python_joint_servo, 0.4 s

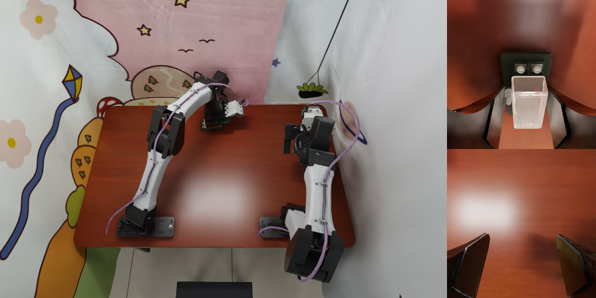R joints -14 53 39 -28 -10 -9, 267 -291 146, 75 0 -66, -1 -100 0, 82. L joints -28 142 123 -65 10 58, 431 25 15, 1 -20 -98, -100 -7 0, 48. Camera -179 -43 970, 46 2 -89, 1 -100 -2
right.servo_j([-0.242, 0.917, 0.681, -0.494, -0.180, -0.155])
right.gripper.move(0.082)
left.servo_j([-0.487, 2.482, 2.145, -1.130, 0.170, 1.005])
left.gripper.move(0.048)

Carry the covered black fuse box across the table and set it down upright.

left.servo_j([-0.479, 2.455, 2.189, -1.194, 0.183, 1.027])
left.gripper.move(0.036)
